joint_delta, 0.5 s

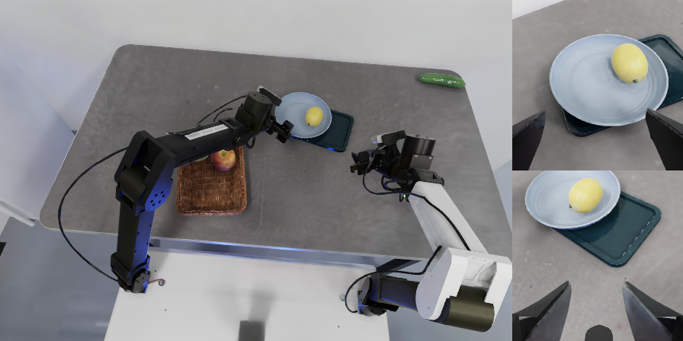R joints -6 76 48 -15 -26 -17, 373 -272 136, 68 36 -64, 39 -92 -10, 41. L joints -35 118 86 -1 -2 2, 484 -29 128, 69 -46 -57, -57 -82 -3, 82. Camera -91 1 848, 47 2 -88, 9 -100 2

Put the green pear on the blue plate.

R500500500500500500501 L583251231445487664501
